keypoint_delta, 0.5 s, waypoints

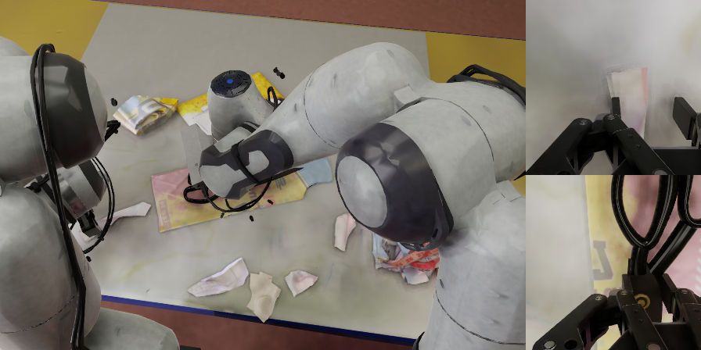R -55 922 524, -1 100 0, -24 0 97, 31. L -385 949 441, 0 100 -1, -49 1 87, 52. Camera 968, 0 86 51, 100 0 0

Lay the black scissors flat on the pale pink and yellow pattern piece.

R496525508495499530510500470 L500500500502500496498500504
